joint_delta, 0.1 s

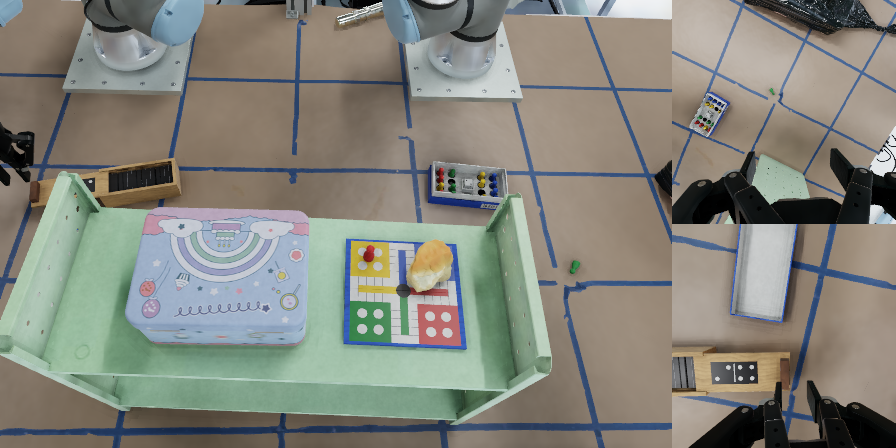R joints 57 -93 131 -129 -90 -46, 398 -470 89, 0 1 -100, 21 -98 0, 30. L joints -67 -102 -69 -98 89 -95, 584 480 389, 0 0 -100, 89 46 0, 81. Camera 889 38 807, -49 5 -87, 1 100 5

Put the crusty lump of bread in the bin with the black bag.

R500500500500500500499 L385477526499503332499
